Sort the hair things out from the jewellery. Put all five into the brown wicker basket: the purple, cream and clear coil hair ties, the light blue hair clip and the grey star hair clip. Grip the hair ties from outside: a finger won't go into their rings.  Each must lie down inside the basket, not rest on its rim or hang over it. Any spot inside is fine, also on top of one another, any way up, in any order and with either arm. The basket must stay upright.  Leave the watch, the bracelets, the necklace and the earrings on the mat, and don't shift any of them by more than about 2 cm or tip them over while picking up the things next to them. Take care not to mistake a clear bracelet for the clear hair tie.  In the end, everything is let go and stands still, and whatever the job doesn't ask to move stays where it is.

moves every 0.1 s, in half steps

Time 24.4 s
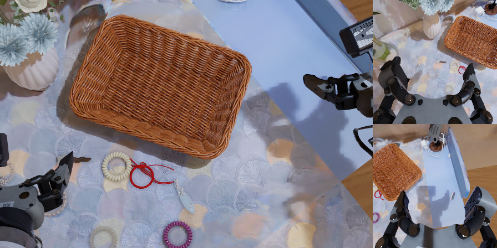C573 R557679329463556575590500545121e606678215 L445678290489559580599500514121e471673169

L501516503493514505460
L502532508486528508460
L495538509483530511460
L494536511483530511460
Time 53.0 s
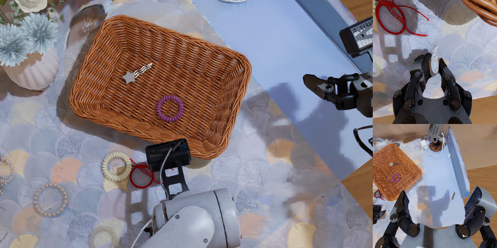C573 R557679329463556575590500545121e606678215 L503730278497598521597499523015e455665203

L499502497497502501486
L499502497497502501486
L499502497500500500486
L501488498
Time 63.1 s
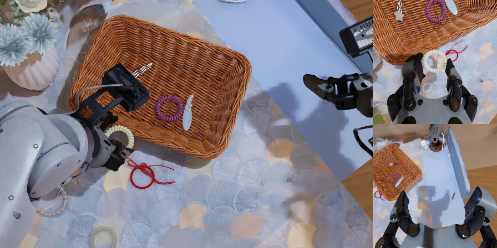C573 R557679329463556575590500545121e606678215 L474710304528592528571500430046e428638213

L532480545505482498490
L534488558506474497490
L530490549506480497490
L527496549504480497490
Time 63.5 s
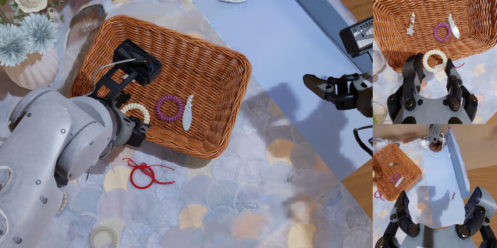C573 R557679329463556575590500545121e606678215 L480708314525590536582501442046e434640219

L530498562505474498490
L531496551505480498490
L532502550505480498490e547518526
L531510560506472497490e560518531
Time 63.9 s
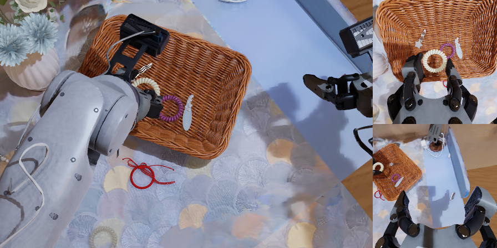C573 R557679329463556575590500545121e606678215 L485708326518588543591502458046e443642225

L535512544503480495490
L525528537504480497490
L521542544505472498490
L523538529504480497490
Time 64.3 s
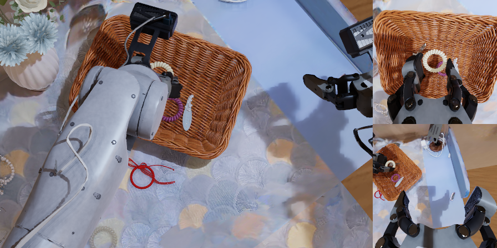C573 R557679329463556575590500545121e606678215 L491714334512586549596501474046e454645230

L517546519504480497490
L508556518504474497490
L512554507501484498490
L506540501500492500490
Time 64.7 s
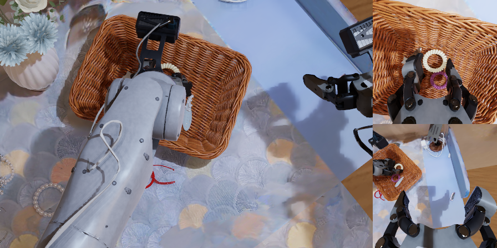C573 R557679329463556575590500545121e606678215 L493723337507585552599500487046e463647232

L499522502500496500520
L502508501500500500520
L502500501500500500515
hold
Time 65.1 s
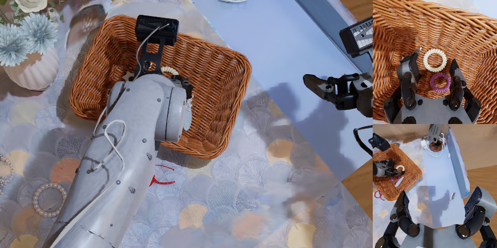C573 R557679329463556575590500545121e606678215 L492725337506585552599500488064e464648232

hold
hold
hold
L500480496
L500460488
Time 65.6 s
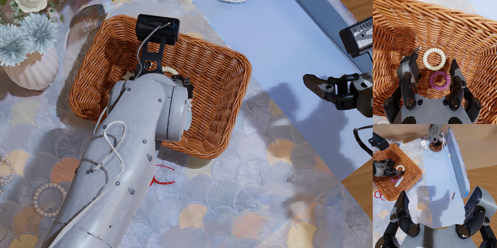C573 R557679329463556575590500545121e606678215 L493724337506585552599500488065e463648232

L500426491
L499406493
L499434502
L500476504e496504495
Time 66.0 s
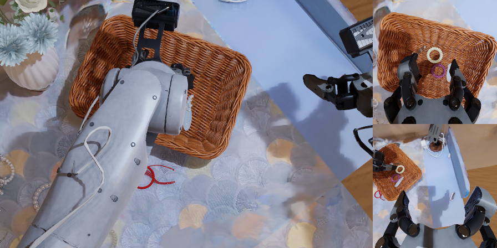C573 R557679329463556575590500545121e606678215 L492709336506585552599501488065e456646230

Le504510493
L504502497
hold
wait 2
L492492473496504500500
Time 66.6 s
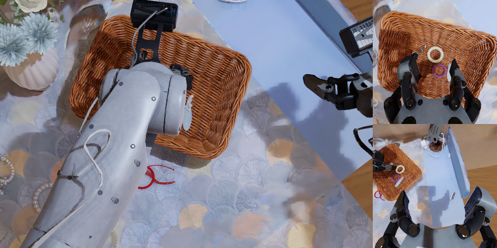C573 R557679329463556575590500545121e606678215 L492709334506586551599500487065e455647229

L483484447493506501500
L473488437493504501500
L473496433491504500500
L473500433490504501500
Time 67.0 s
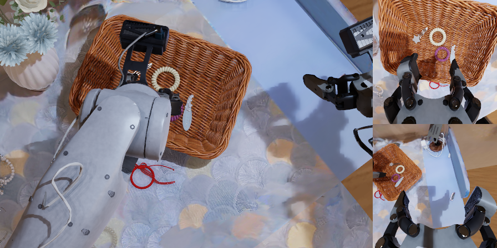C573 R557679329463556575590500545121e606678215 L487707321507589546599500484065e446648222

L475504434492504502500
L476506432493504501500
L475510429490504501500
L474512431490504501500
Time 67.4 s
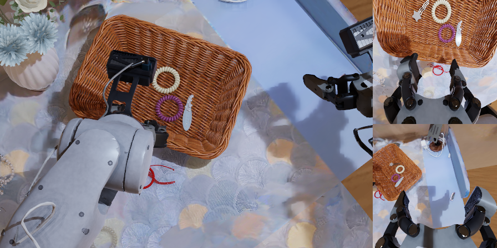C573 R557679329463556575590500545121e606678215 L482708308508591540598500481065e438648214

L474514431491504500500
L473516428490504501500
L474516431490504501500
L476516432490506501500
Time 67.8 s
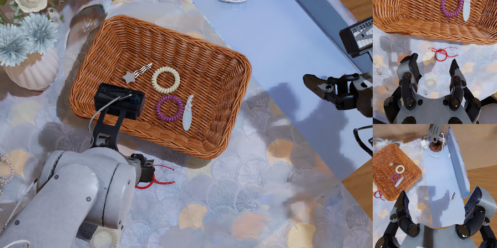C573 R557679329463556575590500545121e606678215 L477711294508594534597500478065e431648205

L474518431490506501500
L476520432490504501500
L475520429490504501500
L476520432490504501500
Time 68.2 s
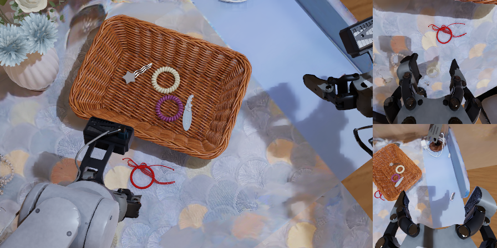C573 R557679329463556575590500545121e606678215 L472715280508596527597499474065e426646196

L484514459494502499500
L488512464496502500500
L487512461496504500500
L486516460493504501500
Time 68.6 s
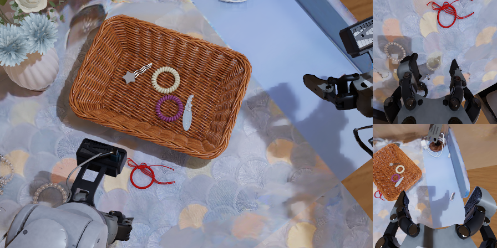C573 R557679329463556575590500545121e606678215 L469717272508597523596499472065e423644191

L489514466e484482487
L493510476e487484491
L492510482497502501500
L494510485
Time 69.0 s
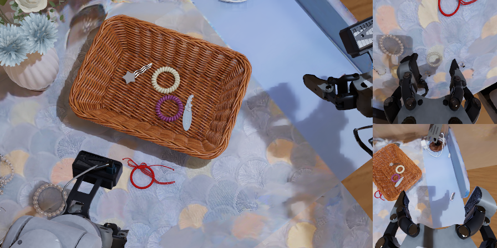C573 R557679329463556575590500545121e606678215 L468719268508597522596498472065e421642189

L495512484496500500500
L497512485
L496510486497502501500
L495512484
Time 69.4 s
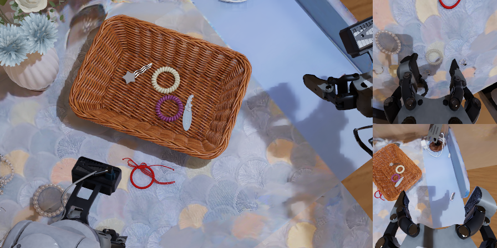C573 R557679329463556575590500545121e606678215 L467721266508598520596498471065e420642188

L494510485
L499506490
L500504496
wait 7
L499520502
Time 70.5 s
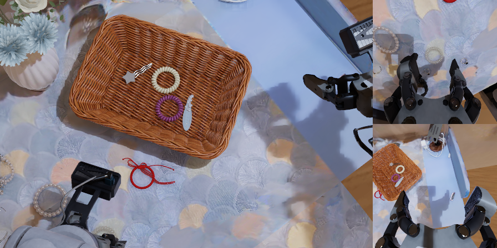C573 R557679329463556575590500545121e606678215 L466722265508598520596498471065e420642187

L499540502
L502544501
L502536501
L501522503
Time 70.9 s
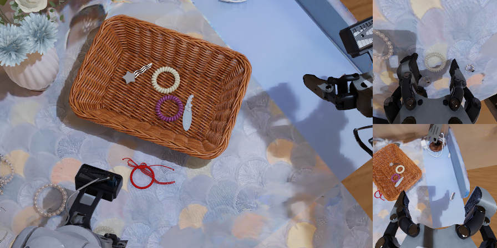C573 R557679329463556575590500545121e606678215 L466730265508598520596498471065e422644187

L500514500
L502506501498500499465
L501504498497500501465
L504506493496500500476
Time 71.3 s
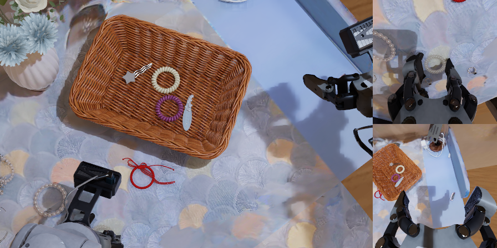C573 R557679329463556575590500545121e606678215 L466730266507598520596499471044e422645188

L508506490496500498486
L505506491496500498486
L506506489496500498486
L505492491
L505478491
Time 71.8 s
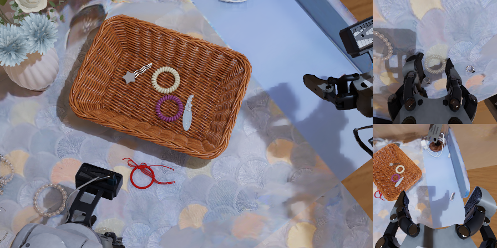C573 R557679329463556575590500545121e606678215 L467729265508598518596498471044e422644188

L502450496
L500426504
L497446510
L498480508
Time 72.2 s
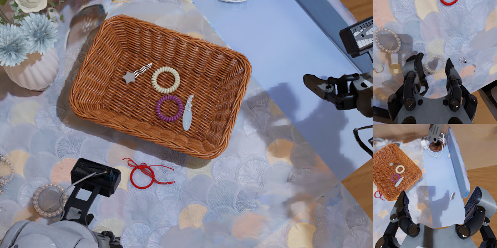C573 R557679329463556575590500545121e606678215 L467720265508598519595498470044e420641188

hold
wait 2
L504470518502500501490
L508446532504500502490
L515444559509500500490
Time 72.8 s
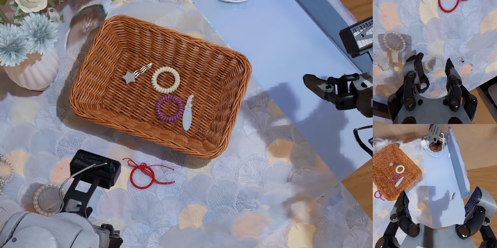C573 R557679329463556575590500545121e606678215 L467714269507598519596499470044e420641191

L517460569506500501490
L516468570506500501490
L516476575506500501490
L516486575505498503490e520492563
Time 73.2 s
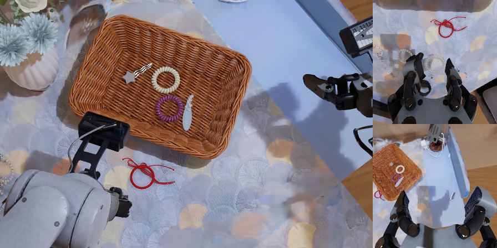C573 R557679329463556575590500545121e606678215 L471709282507597523596500471044e424642201

L517490576505498503490e521488564
L511494547
L512496548504500500490
L515500563
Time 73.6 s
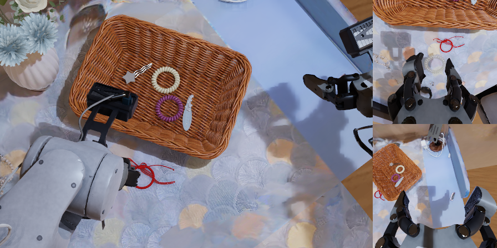C573 R557679329463556575590500545121e606678215 L474708294505597525596502472044e428641210

L520498575504502502490
L511496550e517486539
L511500547504500502490e518484537
L512504561505498503490
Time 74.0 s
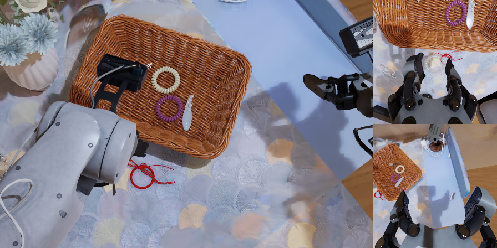C573 R557679329463556575590500545121e606678215 L476708304505596527596504471044e433639218

L519506572
L511504547
L509512546504500502490
L512524557505500503490
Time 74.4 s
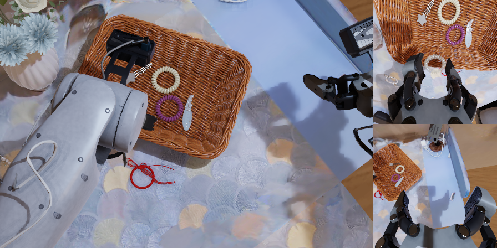C573 R557679329463556575590500545121e606678215 L479711317504595530596505472044e442639227

L519526561
L513540551504500502490
L508552543505500503490
L503552520
